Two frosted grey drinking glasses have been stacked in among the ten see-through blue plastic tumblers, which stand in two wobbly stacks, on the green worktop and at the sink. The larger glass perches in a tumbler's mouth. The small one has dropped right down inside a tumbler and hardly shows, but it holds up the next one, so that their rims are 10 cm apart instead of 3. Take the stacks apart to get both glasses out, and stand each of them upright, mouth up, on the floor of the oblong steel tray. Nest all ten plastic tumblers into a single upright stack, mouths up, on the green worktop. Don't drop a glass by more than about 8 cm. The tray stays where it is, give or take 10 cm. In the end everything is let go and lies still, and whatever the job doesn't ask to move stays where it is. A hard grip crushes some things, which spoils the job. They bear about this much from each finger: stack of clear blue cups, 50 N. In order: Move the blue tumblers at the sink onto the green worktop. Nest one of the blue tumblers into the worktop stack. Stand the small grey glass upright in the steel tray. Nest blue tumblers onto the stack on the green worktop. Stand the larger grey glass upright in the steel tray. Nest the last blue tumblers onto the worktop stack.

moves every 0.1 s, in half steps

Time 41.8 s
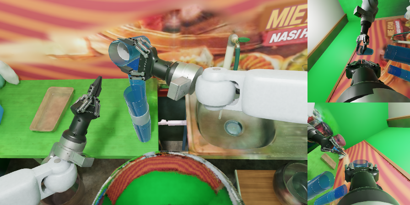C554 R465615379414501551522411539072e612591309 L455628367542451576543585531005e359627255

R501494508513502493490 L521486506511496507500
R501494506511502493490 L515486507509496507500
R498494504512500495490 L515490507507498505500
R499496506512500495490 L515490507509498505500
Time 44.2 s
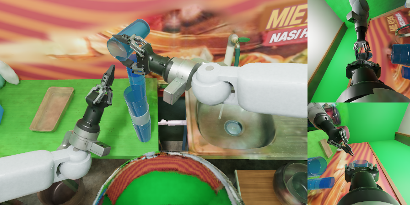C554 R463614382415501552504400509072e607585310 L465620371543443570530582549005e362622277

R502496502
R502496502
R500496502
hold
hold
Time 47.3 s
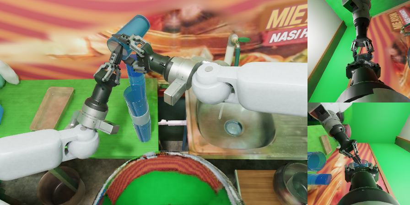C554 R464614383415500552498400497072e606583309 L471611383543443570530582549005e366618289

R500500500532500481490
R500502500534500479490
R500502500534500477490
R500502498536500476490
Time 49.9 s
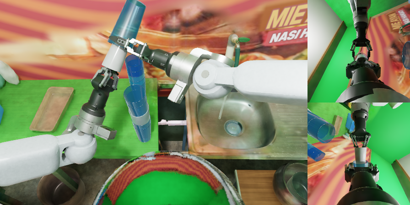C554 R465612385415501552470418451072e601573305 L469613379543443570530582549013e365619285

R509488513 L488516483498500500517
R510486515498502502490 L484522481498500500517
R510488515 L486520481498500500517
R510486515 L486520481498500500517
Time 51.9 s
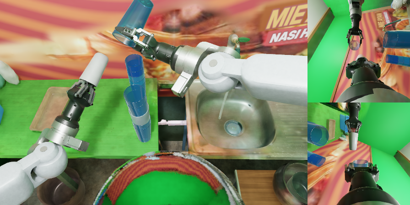C554 R468609388415501553480407468072e605577305 L449628379541468585523594524013e359631246

R499504494488500505490 L473510507488496501517
R497502494489498507490 L475508507488498501517
R497502494489498507490 L475510507488498501517
R500502496491500507490 L473508507490498503517
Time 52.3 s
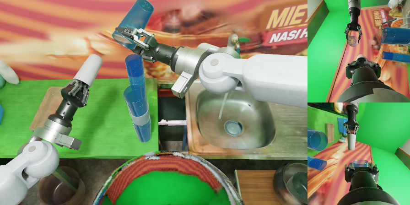C554 R468610387415501552483405475072e607578305 L444631380541477588521596516013e361634239

R499500494491500507490 L475512507488498503517
R499502494489500507490 L469512509486496501517
R499502494489500507490 L471510509488496501517
R499504494489500507490 L471508509488496503517
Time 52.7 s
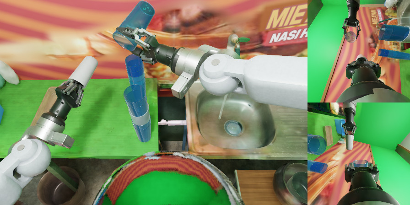C554 R468610386415501552488402482072e608579305 L439634381539486591519598506013e362636234

R499504494489500507490 L471512509488496503517
R499502494491500507490 L471508509488498501517
R497502494491498507490 L473512509488498501517
R497502494489498507490 L469510509488496503517
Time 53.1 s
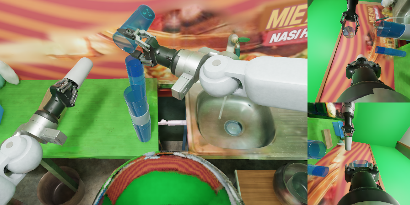C554 R468611385415501552492401489072e609581305 L434637383538495592517598498013e363637232

R500502496489500507490 L471512509486496503517
R502500496489500507490 L469508511488496501517
R499502492488500505490 L469510511488496501517
R499502494490500505490 L469512509488496503517
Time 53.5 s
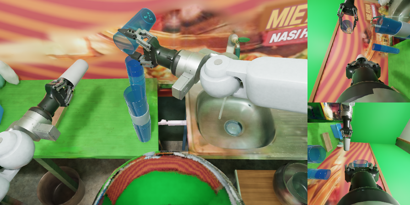C554 R468611384415502552496400497072e610582305 L429639385536505593516598488013e363638231

R497502494491500507490e509518505 L471510509488496503517
R500502496489500507490e511520505 L469510509488496501517
R499502494489500507490 L469510509488496501517
R499500494489500507490 L469512509488496503517
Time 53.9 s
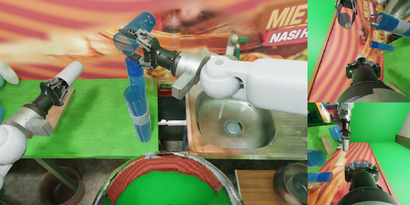C554 R468611384415502552500400504072e611585306 L424642386534514593514597480013e363638231

R499502494489498507490 L469510511488498503517
R499502494491498507490 L471510511488498501517
R500502496491500507490 L471510511488496501517
R500502496489500507490 L471512509488496503517
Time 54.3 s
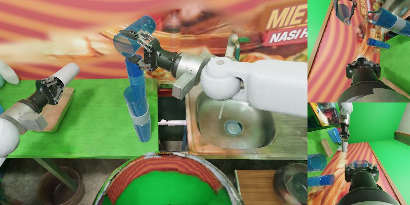C554 R468612383414502552505401511072e612586306 L419645387532523592513595471013e362637233

R499500494489500507490 L469510509488496503517
R499502494489500507490 L469510509486496501517
R497502494489500507490 L469510511486496501517
R499502494490500505490 L469510511488496503517
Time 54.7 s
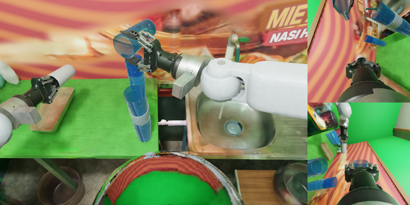C554 R468612382414502552509402519072e613588306 L414648389530533589512592462013e362636236

R499502494490500505490 L469512509488496503517
R499502494489498507490 L471514509488496501517
R499502494489498507490 L469514509488496501517
R500502496489500507490 L469514509486496501517
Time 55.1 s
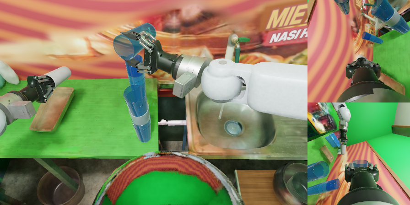C554 R468612382414502551513404526072e613589306 L408651390528541587511588454013e361635239

R500502496491500507490 L469514509486496501517
R499502494491500507490 L471514509488496501517
R500500496489500507490 L471516507488496501517
R499500494489500507490 L472518505486496503517
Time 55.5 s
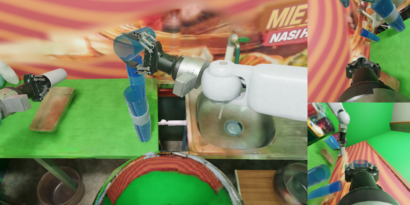C554 R468613381414502551517407533072e614590307 L404654391526550583511584446013e360633243

R499502494489500507490 L473518507486496503517
R499502494489500507490 L473518507488498501517
R499502494491500507490 L469520507488496501517
R499502494491498507490 L470518505488496501517
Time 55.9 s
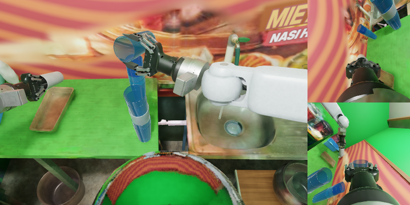C554 R468613380414502551521410539072e615592307 L399658392523557578510579439013e359632247

R497502494489498507490 L474518505486496503517
R500500496488500505490 L472520505486496503517
R500500496490500505490 L475520507488496501517
R500502496491500507490 L472522505486496501517
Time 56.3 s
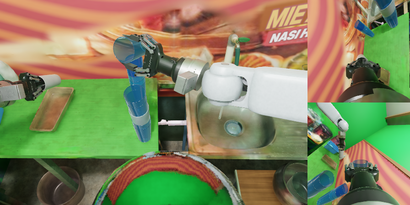C554 R468613380414502551524414545072e615593307 L395662392521565573510573432013e359630251

R500504496489500507490 L472522503486496503517
R500502496489500507490 L474520505488496503517
R499500494491500507490 L474522503488496501517
R499502494489500507490 L476524502486496501517
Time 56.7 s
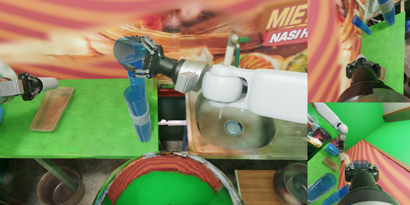C554 R468614379414502551528419552072e616594307 L390666393518572567510567426013e359628255

R499500494489500507490 L474526503486496503517
R499500494491500507490 L476524502486496503517
R499502494489498507490 L476526500486496501517
R499502494489498507490 L476524502486496501517
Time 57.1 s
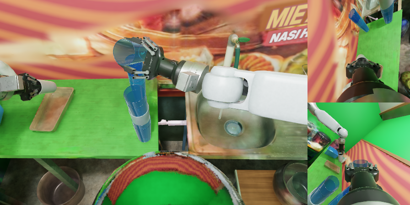C554 R468614378413502550531425558072e616596307 L387671393516578560510559420013e359626260

R502500496491500507490 L476526500486496503517
R500500496491500507490 L478526500486496503517
R499502494489500507490 L478528498486496501517
R500502496489500507490 L478528498486496501517
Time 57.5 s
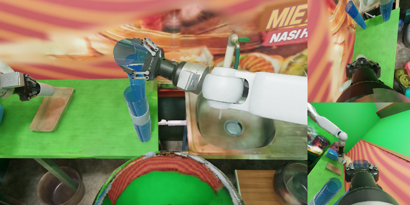C554 R469615378413502550535430563072e617597307 L383676393513584553511552415013e360624265

R499502494488500505490 L478528498486496503517
R499502494490500505490 L480526500486498503517
R499500494491500507490e506518503 L480526498486496501517
R500502496489500507490e506520503 L478528498486496501517
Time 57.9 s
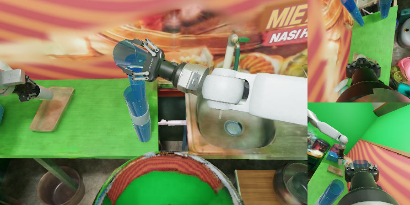C554 R468615377413502550537436568072e618599308 L380681392511589545512544411013e360623270

R500502496489500507490 L480530496486496503517
R500502496489500507490 L480528498486496503517
R501502494489500507490 L480528498486496501517
R501502494491500507490 L480528498486496501517
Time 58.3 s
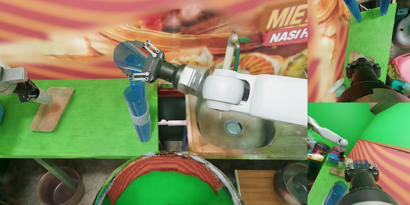C554 R469615376413502550540443572072e618601308 L376686392509593536513535407013e362621276

R499502494491500507490 L480528496486496503517
R500502496489500507490 L482528496486498503517
R500500496489500507490 L482528496486498501517e509480527
R499500494490500505490 L480528496486496501517e511478527
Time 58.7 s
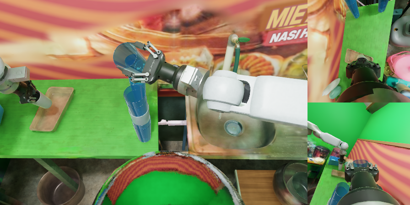C554 R469616376413502550543451576072e619602308 L374692391507596527513526404013e363619281

R499502492490498505490 L476524498488496503517
R499502494489498507490 L480526498486496503517
R500502498492500505490 L486518497490496501517
R500500496494500505490 L488518497492498501517
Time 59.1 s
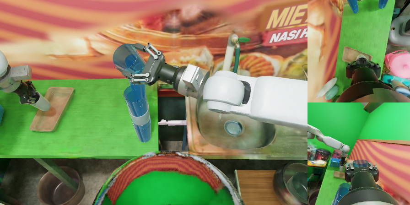C554 R469616375413502549544456579072e619603308 L371696391505598521515520403013e366617287

R500500496490500505490 L483522496490498501517
R500502496489500507490 L483528496486496503517
R499502494491500507490 L482526496486496503517e517480534
R501504494491500507490 L482528496486496501517e519480534
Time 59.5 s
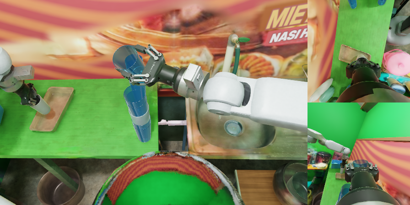C554 R469617374413502549545464581072e619605308 L369701390503599512516511402013e368615293

R501502494490500505490 L474524497488496503517
R500500496492500505490 L482516496492496503517
R500500496492500505490 L487520495494498501517
R500502496490500505490 L492526497492498501517
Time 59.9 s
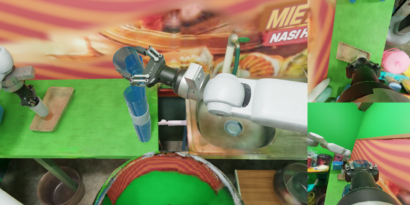C554 R469617373413502549546470583072e620606308 L366705390502600507517506402013e371614297

R499502494489500507490 L488530497492498503517e519490528
R499502494489500507490 L488530497492498501517e519488526
R501502494489500507490 L483528496492498503517
R502500496491500507490 L486524497494496503517
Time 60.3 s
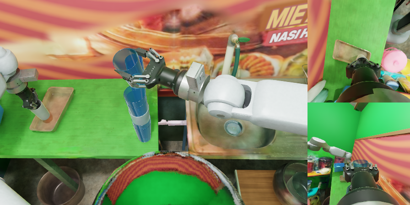C554 R469617373413502549548478585072e620607308 L365711390501600502518501402013e374614302

R500502496490500505490 L492522499496498500517
R499502494490500505490 L494522499498500500517
R499502494492500505490 L496524498500500500517
R500502496492500505490 L498522498500498500517e507494509
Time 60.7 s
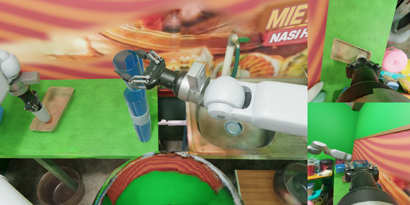C554 R469618372413502549548485586072e621608308 L364715390501600501518501402013e375615304

R500500496492500505490 L498520496498498500517e509490511
R502500496494500505490 L494516499498500502517
R502500496494500505490 L494514501500500500517
R500502498494500505490 L496514498498500500517
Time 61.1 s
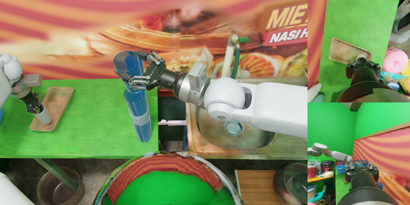C554 R469618371413501549548489587072e621609308 L364719390501600500518500402013e376614306

L496512498498500500517
R500502498496500502490 L498512498500500500517
L498512498500498500517
R500500496496500502490 L498512496500498500517e505494506
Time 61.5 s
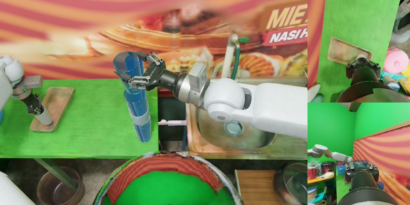C554 R469618371413501549549492587072e621609308 L364721390501600500519500402013e377615306

L500510498500500500517e507492507
R500500498496500502490 L496508498498500502517
L500510500500500500517
R500500498496500502490 L498510500500500500517
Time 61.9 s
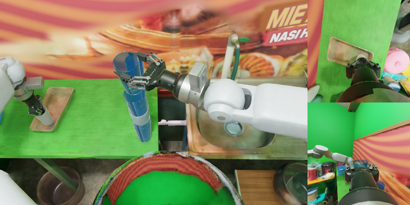C554 R469618371413501549549494587072e621609308 L364723390500600500518500402013e378614307

L498510496500500500517
R500500498496500502490 L500510498500500500517
R502502498 L500512498498500500517
L498510496498500500517
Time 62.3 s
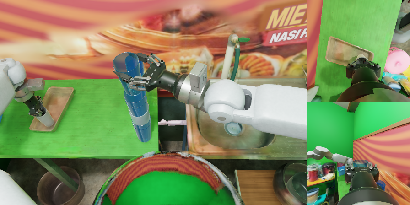C554 R469618370413501549549495587072e621610308 L364724390500600500518500402013e378615308

L498506498500500500493
L498506496500500500493
L499504494498500500495
L500504496
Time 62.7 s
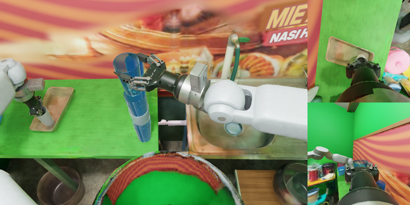C554 R469618370413501549549496587072e621610308 L364725390500600501518500402004e378615308

L500504496
L500500500
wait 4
R502510500 L500490500
R506522497 L500480500
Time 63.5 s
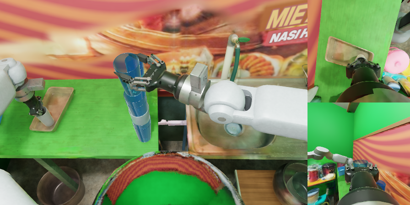C554 R469619370413501549549496587072e621611308 L364724390500600500518500402004e378615308

R506532497 L500476502
R502534500 L500480500
R500532500 L498480498
R500526500 L498484498
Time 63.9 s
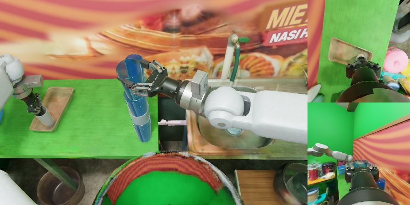C554 R470625370413501549549496587072e622613308 L364719390500600500518500402004e378613307

R500526500 L498480498
R500528500 L500476498
R500534500 L500470502e504476498
R498530502 L500474500e504474498
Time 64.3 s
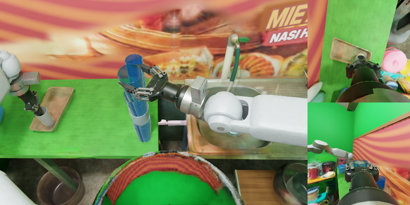C554 R470630370413501549549496587072e622615308 L364715390500600500519500402004e378610306

R498530502 L502474500
R500530502 L504472500
R502532504 L504470500
R500530504 L502470500
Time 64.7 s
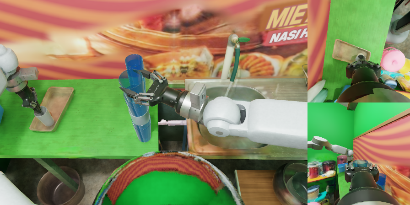C554 R470635370413501549549496587072e621617309 L364709390500600500518500402004e378607305

R500520504 L502482498
R500520502 L502482498502500498500
R500522504 L504478496e503476494
R500530504 L504470500e506470497
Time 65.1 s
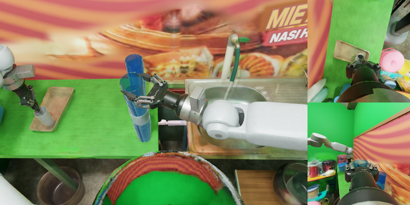C554 R470639370413501549549496587072e621619310 L365705389501600501519500402004e378604304

R500530504 L504470500
R500524504 L504478500
R500520504 L514486495502498496540
R500520502 L521488492503496494540
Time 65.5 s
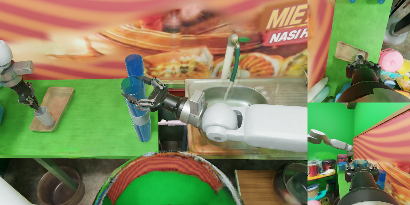C554 R470643370413501549549496587072e621620310 L366700389503600501519501402023e378601303

R500524502 L527488491503496494540e496480482
R500526502e493494507 L531486493503498494540e499476486
R500518504e493488507 L520490494502500498540
R500510502500500498520 L519494492502498496540
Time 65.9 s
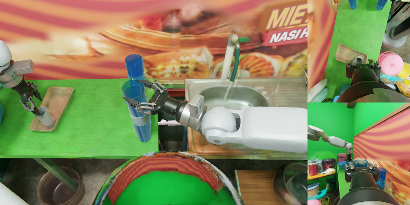C554 R470647370413501549549497587073e620620311 L371698388506600503521502402078e376598299

R500502502500500500520 L523494490501498494530
R500500502500500500517 L529490491503498492517
R500502502500500498506 L531490491503498494507
L523492494502498496500e501484490
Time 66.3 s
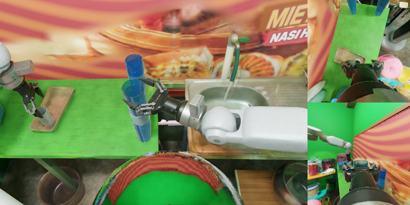C554 R470647370413501549549497587091e620620311 L376696386511599505523503403101e374598296

L523494494501498494500e501482492
L523492492503498494500
Re494488505 L527492489503498494500
Re494486505 L531494489503498494500
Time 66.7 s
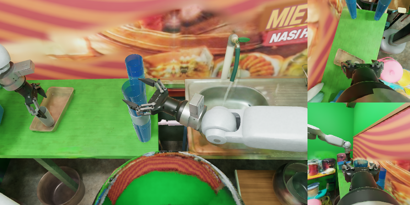C554 R470648370413501549549496587091e620619311 L381695384515599507525504403101e374596293

L525494493501498494500
R500506502 L525494491501498494500e497492488
R500514502 L527492493503496494500
R500520502 L529492491503496494500
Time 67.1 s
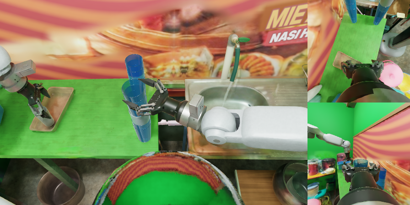C554 R470649371413501549549496587091e619619312 L386693383519598510528504404101e372595290

R500522502 L529494489503498494500
R500516500 L523494492501498494500
R500522500 L523494492501498494500
R500528500 L523494492503498494500
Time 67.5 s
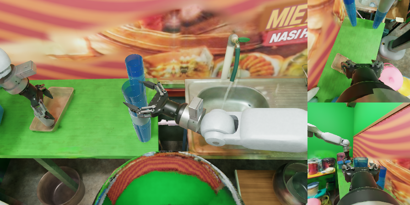C554 R470652371413501549549496587091e618621313 L390692381523597512530504405101e370596287

R500534502e487498513 L527494491503498494500e494494482
R498532502e485494514 L527492491503498494500e497492486
R498532502 L525492491502498496500
R500522502 L520496494
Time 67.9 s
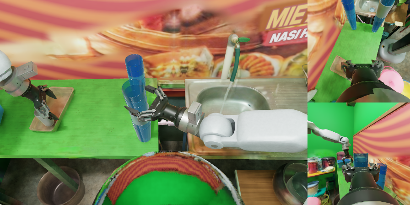C554 R470658371413501549549496587091e616621315 L395691380526596514531505405101e369596283

R502522502 L520496494502498496500
R500520502 L525494491503496494500
R500526502e487494511 L531492489503496492500
R500526500e485492514 L533492489503498492500
